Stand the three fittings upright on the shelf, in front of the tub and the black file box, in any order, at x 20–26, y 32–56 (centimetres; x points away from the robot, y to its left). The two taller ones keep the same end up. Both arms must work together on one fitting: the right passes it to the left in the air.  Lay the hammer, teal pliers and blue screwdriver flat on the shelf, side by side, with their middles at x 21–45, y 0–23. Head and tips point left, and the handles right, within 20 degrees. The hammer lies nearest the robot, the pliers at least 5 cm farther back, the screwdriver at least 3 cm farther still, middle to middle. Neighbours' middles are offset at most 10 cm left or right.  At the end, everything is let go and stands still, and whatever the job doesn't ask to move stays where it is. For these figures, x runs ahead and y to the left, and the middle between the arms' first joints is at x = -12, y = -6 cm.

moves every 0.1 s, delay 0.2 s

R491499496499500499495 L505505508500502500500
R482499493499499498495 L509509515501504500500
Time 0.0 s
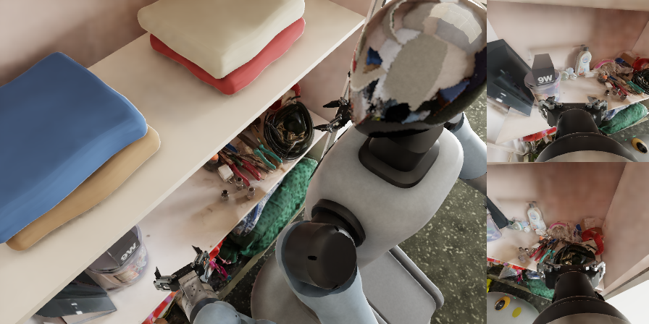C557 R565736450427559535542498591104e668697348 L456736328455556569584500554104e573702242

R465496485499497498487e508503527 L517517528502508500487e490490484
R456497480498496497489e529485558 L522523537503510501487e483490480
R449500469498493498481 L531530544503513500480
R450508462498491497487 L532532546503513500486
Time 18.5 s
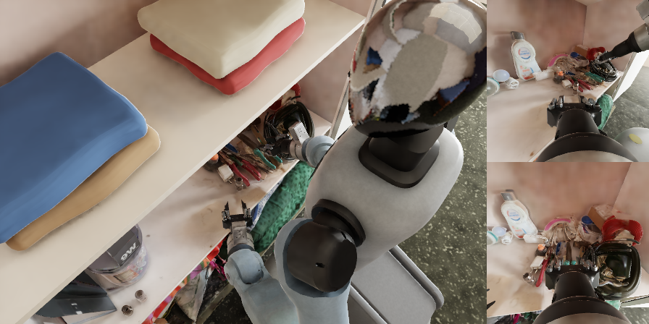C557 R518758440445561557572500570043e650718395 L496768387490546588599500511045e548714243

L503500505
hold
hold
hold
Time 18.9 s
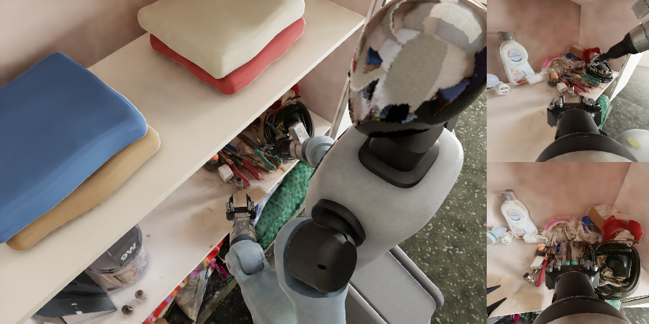C557 R518758440445561557572500570043e650718395 L499767392493546589600500507045e546717247

R495506506 L500505507
R489513511 L500508514
R483522518 L500512524
R479527521499501500500e478507520 L499515530
R480527522e477506522 L499516530
R482525522 L498515527
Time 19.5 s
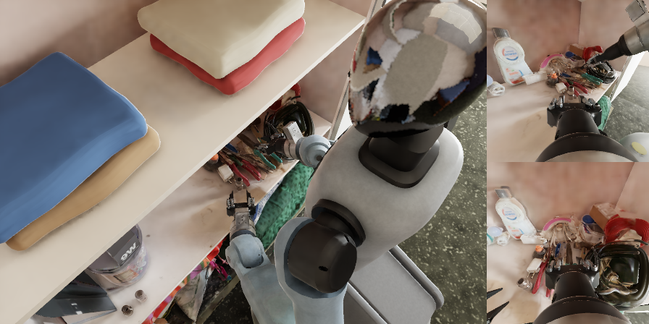C557 R513763445445561557572500569043e646720398 L499771399494546589600500507045e545721252

R486521516 L498512520e485509514
R489516511 L499508515e483506509
R494509506 L500505507
R498504502e497499506 L500502502
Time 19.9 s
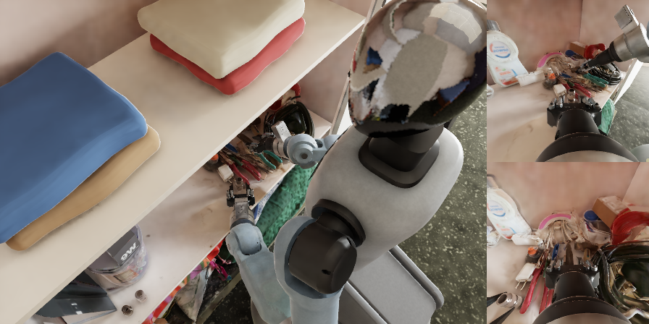C557 R506772452445561557573500569043e638722403 L499776408493546589600500507045e542726260

R500502499e499498505
hold
hold
hold
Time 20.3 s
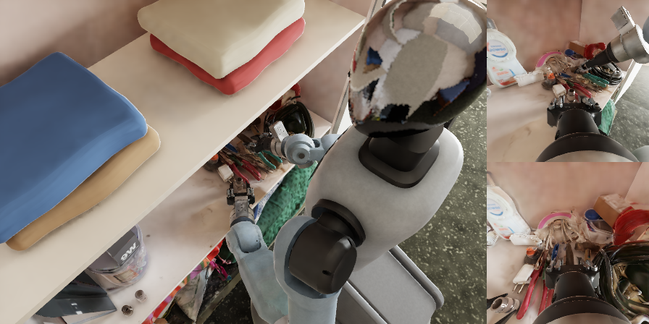C557 R505773453445561557573500569043e637723405 L499776410494546589600500507045e540727261

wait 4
R500500500500501500460 L500500500501500500460
R500500500500501500460 L500500500501500500460
R499500499500500500469 L500501500500500500464
R499500499500500500474 L500501500500500500476
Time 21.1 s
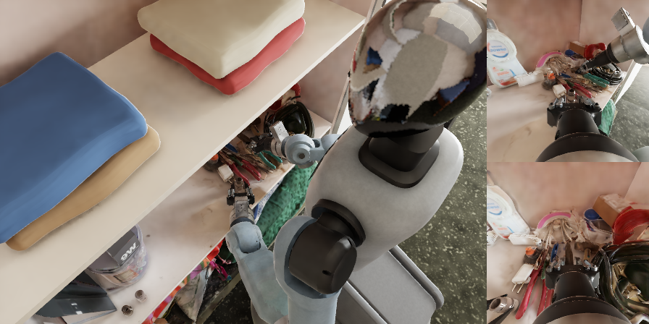C557 R506773453446561558573500568029e637723405 L499776410494545589600500507030e539727261

R499500499500500500474 L500501500500500500476
R499500499500500500474 L500501500500500500476
L500490498
L500480496
R502489499 L491468484501497500490
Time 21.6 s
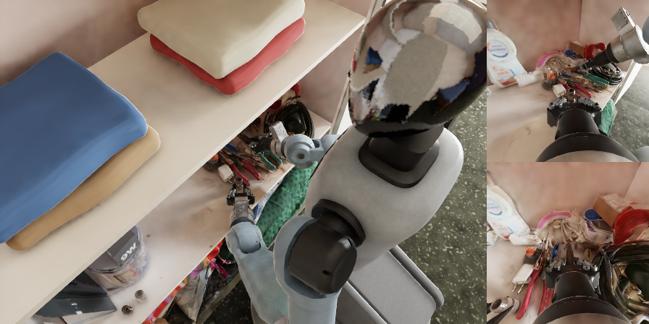C557 R505773453446561558573500568027e637723405 L499776409494546589600500507024e540726260

R503478497e504495509 L484463473501494500490
R498465488501495501490e509489517 L472476459501489501490
R491458479502489502490 L467486451501487501490
R481470466501482504490 L464497445500486500490e522474469
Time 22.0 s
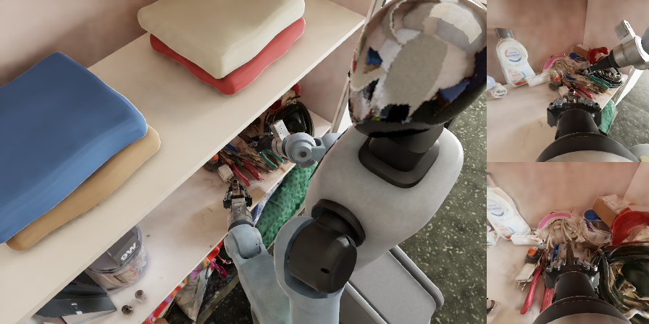C557 R507769451446563556572500569027e638721407 L494767401488546588599500514024e542722253

R474484458501477504490 L463495446501485500490
R474493456502475503490e503480532 L463496446500485501490
R473493457502475503490e497481533 L464496445500486501490
R472493458502476503490 L464495446501485500490
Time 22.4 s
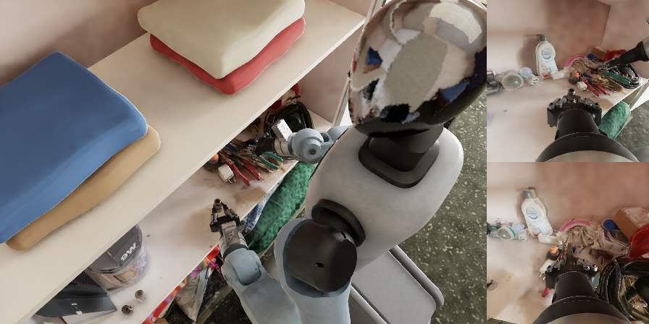C557 R499761436431560540551501586027e641716415 L479766379470546584594500533024e551713243

R472495458502476503490 L463496446500485500490
R470498458502476502490 L463496446500485501490
R469500460502476501490 L462496446500485501490
R465502459501475501490 L462499446500485500490
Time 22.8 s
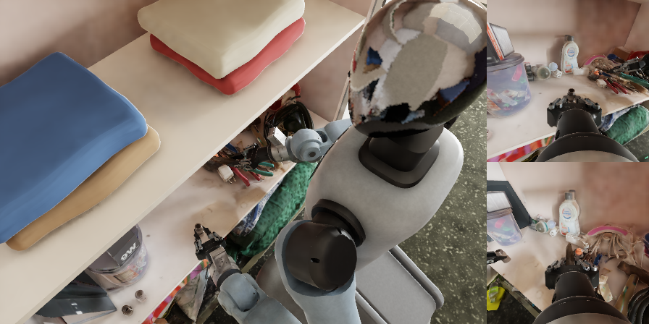C557 R488760417419557514517501598027e637711426 L465765357454546576585500552024e560705238

R462505459501476500490 L460500446500486500490
R459509460502476499490 L457505449500487501490e499498498
R457510458502476499490 L455509453500487501490e493504500
R456513460502476498490 L460518463500490501490
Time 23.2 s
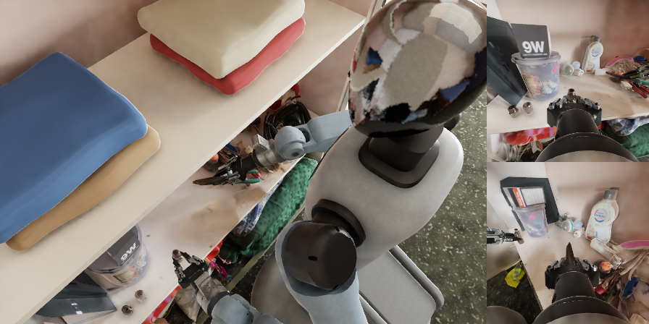C557 R475763398419557485481500598027e622711433 L449765336440546565573500568024e564702237

R455515461502476497490 L464522473500493501490
R454515463502477497490 L479523486500496500490
R454515464502477498490 L491519495
R466521475502484499490 L499510501
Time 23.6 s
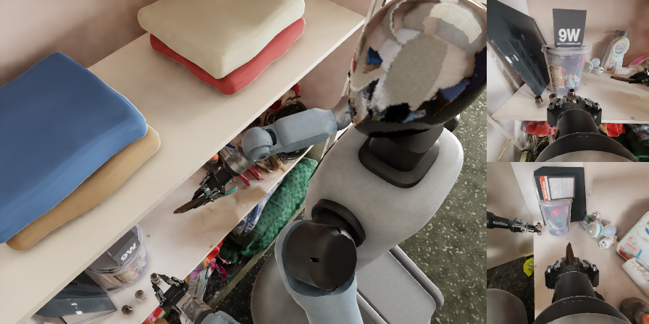C557 R458769379432560458448500585027e596711436 L435773322431546557564500577024e561705238

R477528489502491499490 L500503502
R492530498501496498490 L501500502501500500518e496497495
R496521501 L501500501500500500518e496496495
R498509503 L502500501500501500517
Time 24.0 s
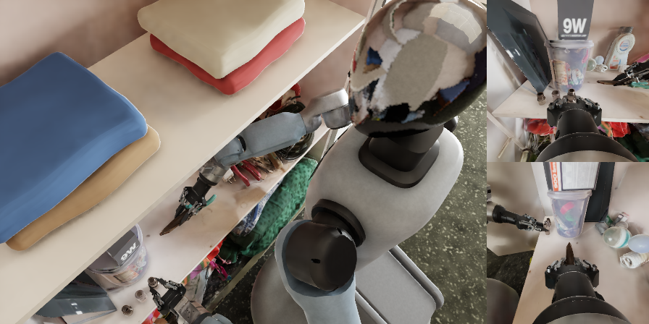C557 R447778369443563446431500572027e575709433 L433776321431545556563500578025e559707239

R499502500 L501499501500500500506
L506495496
L511492492
L519487485
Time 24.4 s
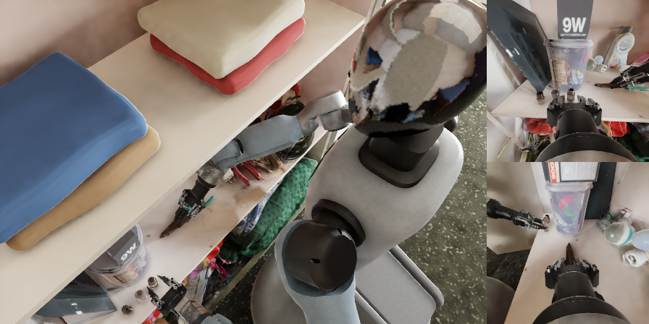C557 R446781369444563446431500572027e573709431 L434776321431546556563500578041e559705238

L523483482
L521486484
L515489488e509478488
L508494495e501487491
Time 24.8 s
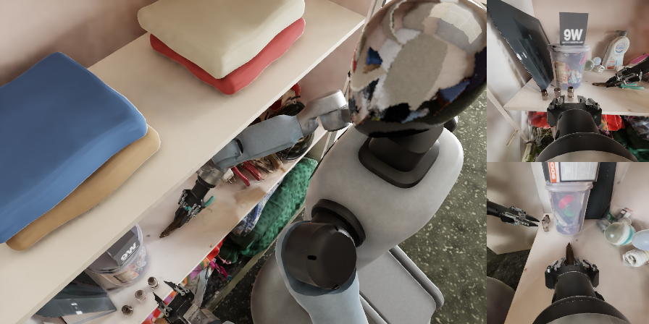C557 R446781369444563446431500572027e573709431 L441772315431546556563500578041e565699235

L503498499
hold
hold
hold
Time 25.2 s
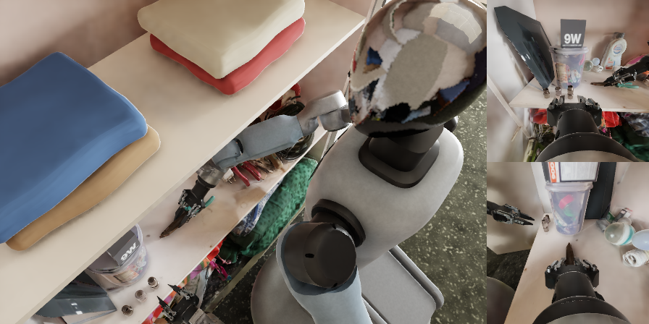C557 R446781369444563446431500572027e573709431 L444770313431546556563500578041e567694232

hold
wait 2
R501500500500500500516
R501500500500500500516
R501500500500500500514
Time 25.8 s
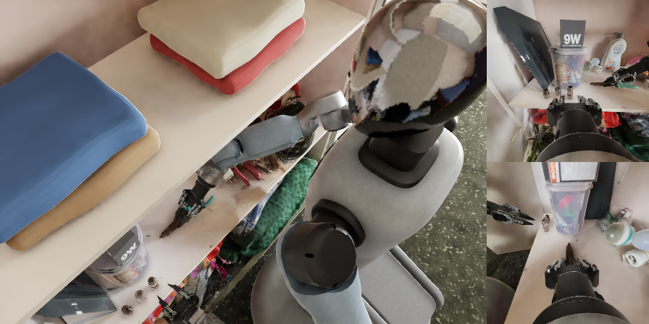C557 R446781369444563446431500572027e573709431 L444770313431546556563500578041e567694232

R500499502500500500505
R505493507 Le495497495
R510487513 Le495496495
R520476522500502501500 L505499509501502498500
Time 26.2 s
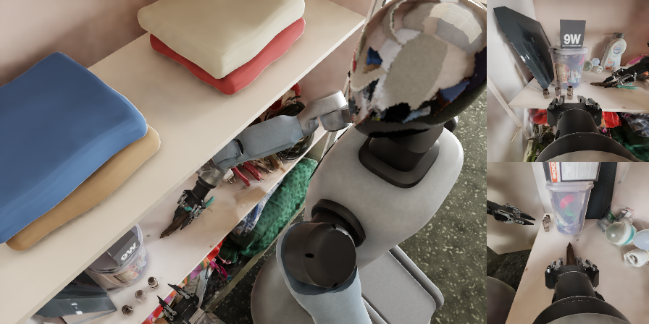C557 R447781369444563446431501572042e574709432 L444770313431546556563500578041e567694232

R527469526500504503500 L508497519503504495500
R537468532501511507500 L515493536506507491500
R544470532501517510500 L519491548507508489500
R552473530501520512500 L523489557508509487500
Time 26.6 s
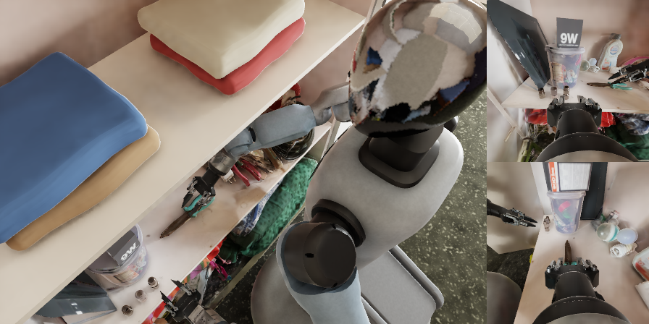C557 R455773380439562450435498576042e588706439 L447769318435548559565494576041e565694231

R551471529501520513500 L525488561509510487500
R552472530501521513500 L524487562509510487500
R551472532501522513500e578488480 L525488561509510486500e477525512
R553474532501521512500e571483477 L524487561509511486500e474526514
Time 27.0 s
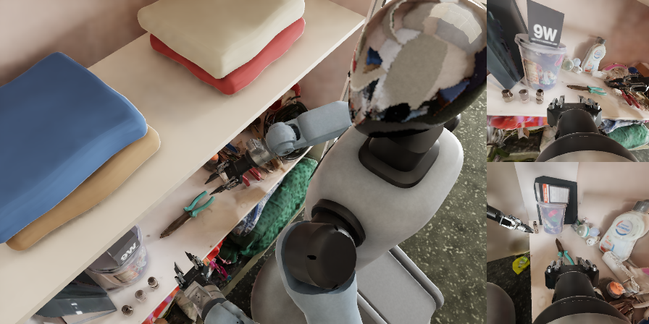C557 R474763396418551473462486591042e621704440 L456766340453551572571473565041e558699231

R553475535501521511500 L524488561509510486500
R554479538502521509500 L524489560508510487500
R554482537502520508500 L524490559508510486500e460523517
R555484538503518506500 L524492559507509487500e457522519
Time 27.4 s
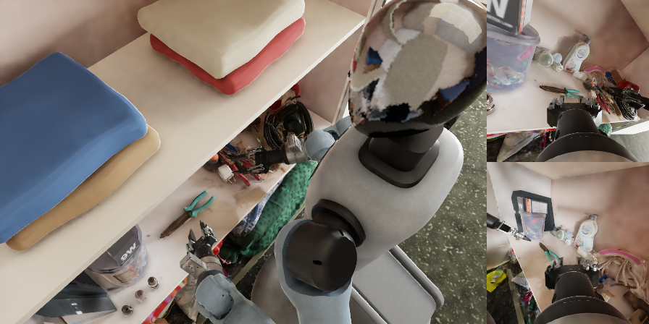C557 R495752412407536503495479598042e647695434 L467762364475549583571451550041e547709237

R555487539504517504500e531465493 L524496558504510489500
R555489540504516502500e526464496 L526498559502509490500
R555491541504515501500 L523497560500508491500
R555492542504514499500 L525500560497508493500e447514533
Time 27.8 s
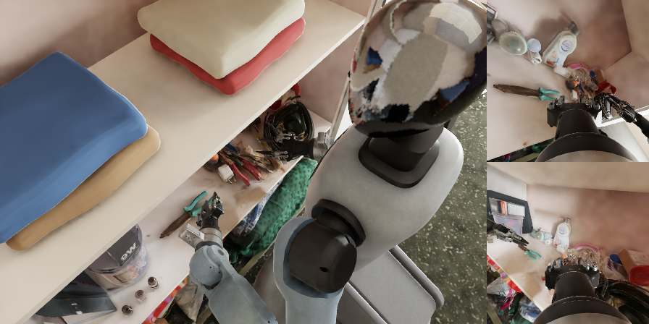C557 R517746429408527529523475594042e660681433 L477759388495545589567435536041e533718247

R555494542504513498500 L524503559494508497500
R549495537504512498500 L525507558491508499500
R544497533504511498500e500471508 L527507559490507500500e442504553
R532498524502508499500 L526508558488507502500e444499562
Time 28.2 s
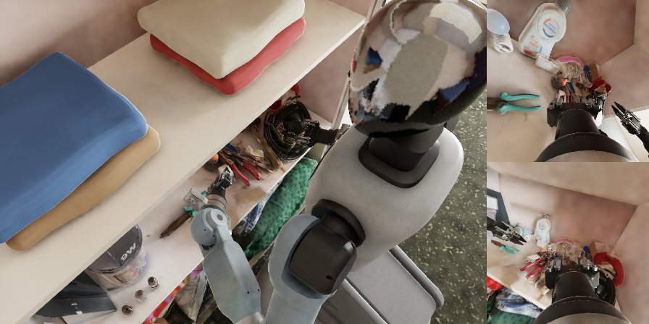C557 R539742447416525548541469586042e664664436 L487759412508549587564431533041e515725264

R523499518502505499500 L526509558487508502500
R511499510 L524508559487508503500
R504500504 L523510558487507503500e465485580
L520511554488506502500
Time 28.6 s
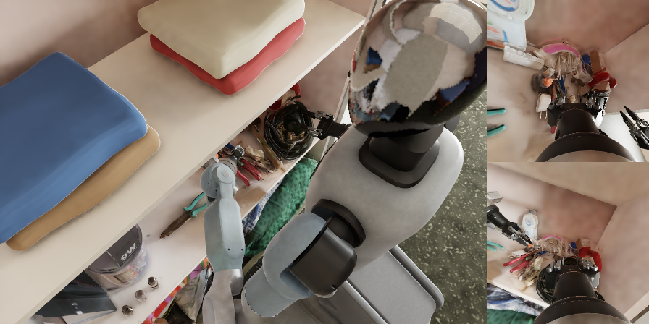C557 R551741455422524557548466581042e664656439 L498761435516563576568437537041e497726289

L517511550488505503500
L511510536490503502500e485477555
L506508524493503502500e486478538
L496509509496501502500
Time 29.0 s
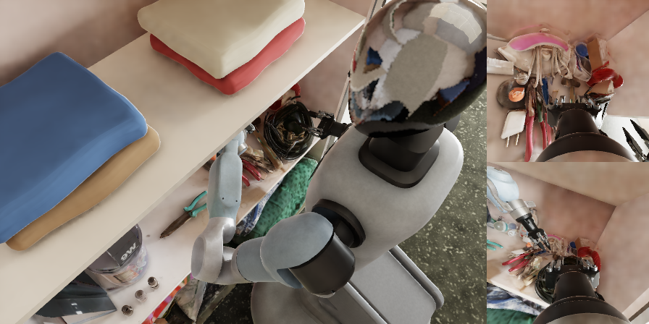C557 R551741456422524558549466580042e664656439 L508763457521574564572444540041e488720317

L497506502
L498506497
L498505497
L498504498
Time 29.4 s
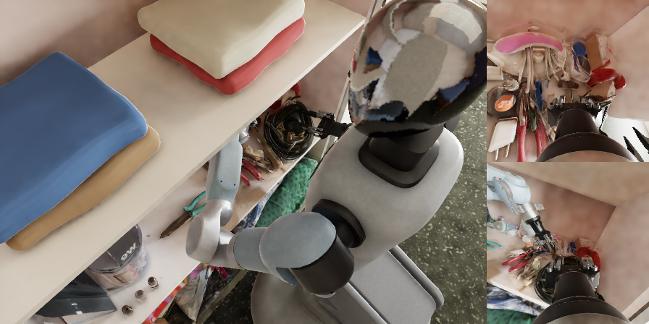C557 R551741456422524558549466580042e664655439 L509764462521576561574447541041e485715326

L498504498
L498503498
L498502498
L499502499
hold
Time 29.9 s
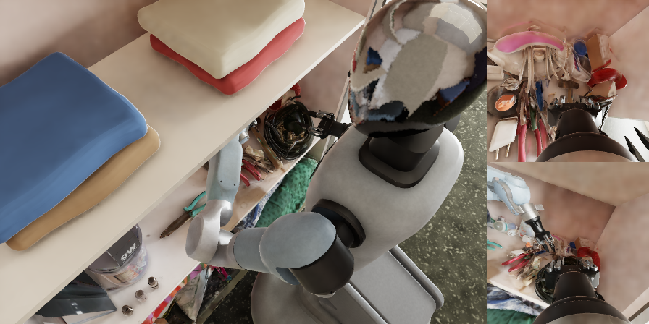C557 R551741456422524558549466580042e664655439 L509765461521577561574447541041e485715326

hold
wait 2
L502506504
L503512509
L506521516e496490516
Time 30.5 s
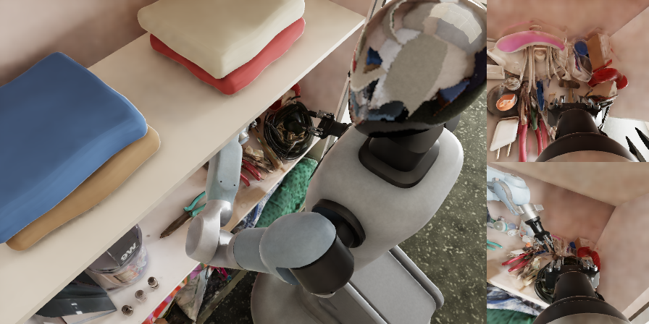C557 R551741456422524558549466580042e664655439 L509765461521577561574447542041e485715326

L506526520e495486521
L504527518
L504524517
L503518514
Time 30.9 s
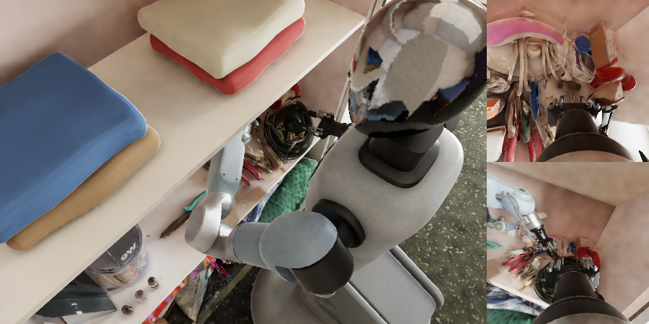C557 R551741456422524558549466580042e664655439 L511774468521576561574446541041e485712332

L502513510e494486515
L500507505e491487509
L497502502
L498500500
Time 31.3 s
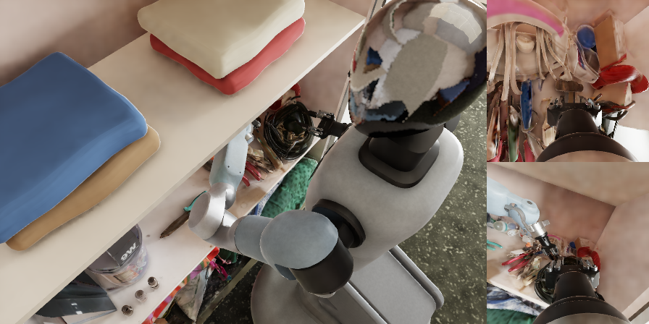C557 R551741456422524558549466580042e664655439 L513780472522577561573446542041e486709338

hold
hold
L499500500500500500460
L499500500500500500460
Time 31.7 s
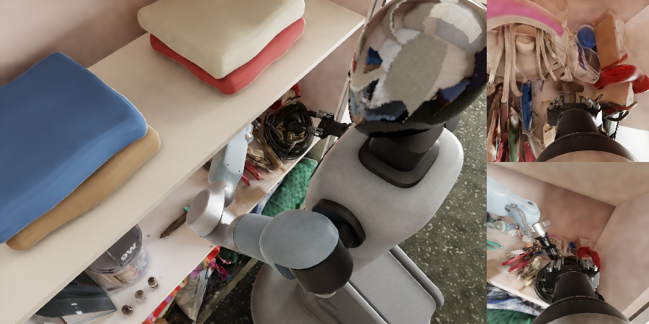C557 R551741456422524558549466580042e664655439 L513780473521577560574447542041e485708338

L499500500500500500469
L497501499499499501477
L497501499499499501477
L498501500500500500477
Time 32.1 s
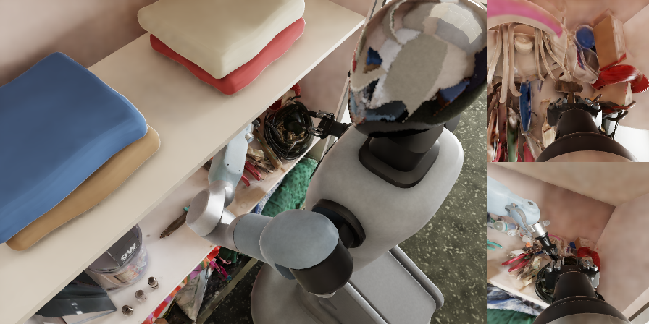C557 R551741456422524558549466580042e664655439 L513780473522577561574447541024e485708339

L499491499
L500480499500499500490
L502466499
L508453504503499499490e482484500
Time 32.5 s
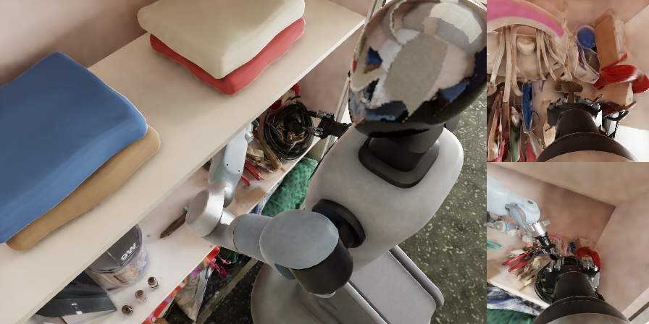C557 R551741456422524558549466580042e664655439 L512780472520578559574448543024e484708338

L504453488504493498490e477491481
L495461469504488500490
L491478449503484499490
L494482445504482498490
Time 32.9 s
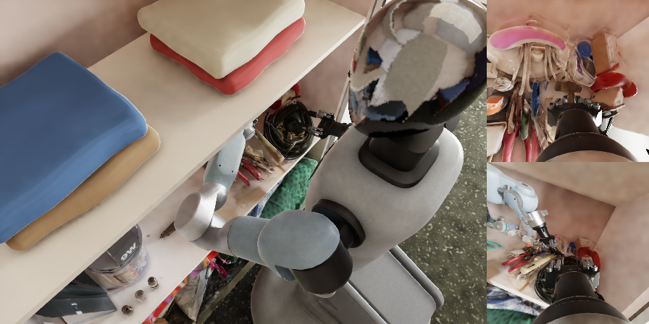C557 R551741456422524558549466580042e664655439 L508769465513579560570449551024e478706332

L494482444504481497490
L492482444504481497490
L489483445505481498490e513517443
L487484446505481499490e518515444
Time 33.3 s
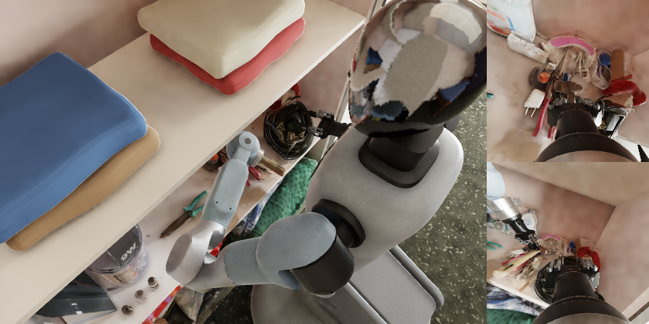C557 R551741456422524558549466580042e664655439 L499768440495579561552449569024e476712308

L486487445504480498490
L483488446504479498490
L479490447505477499490
L477493448505477499490e524504454
